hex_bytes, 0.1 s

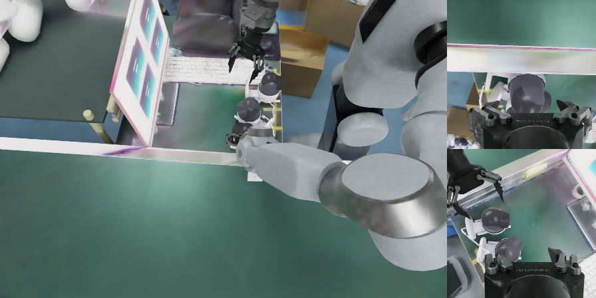R 51 701 615, -22 96 -16, -84 -10 54, 71. L 79 831 473, -1 81 59, -100 -2 1, 102. Camera 947, 0 89 46, 100 0 0

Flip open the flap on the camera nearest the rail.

7FC8067F48008008005007EF8067E2800800800000
